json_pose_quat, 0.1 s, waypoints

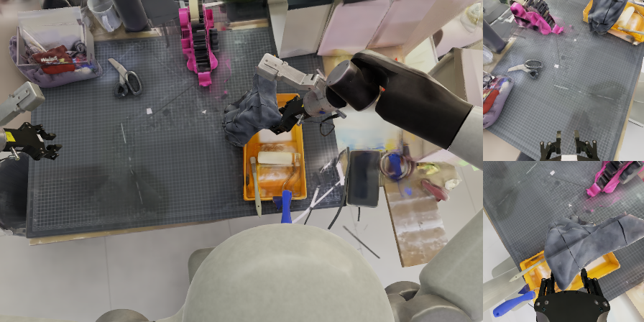R 445 -96 188, 15 43 -89, 83 -54 -13, 48. L 440 447 194, 21 -39 -90, -89 -46 0, 24. Camera 116 30 1066, 26 -3 -97, -10 -99 0
{"right": {"position": [0.445, -0.096, 0.188], "rotation": [0.163, -0.862, -0.448, -0.170], "gripper": 0.048}, "left": {"position": [0.440, 0.447, 0.194], "rotation": [0.115, 0.833, -0.506, 0.193], "gripper": 0.024}}

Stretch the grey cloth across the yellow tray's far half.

{"right": {"position": [0.444, -0.108, 0.181], "rotation": [0.167, -0.863, -0.445, -0.168], "gripper": 0.010}, "left": {"rotation": [0.117, 0.834, -0.503, 0.193], "gripper": 0.025}}
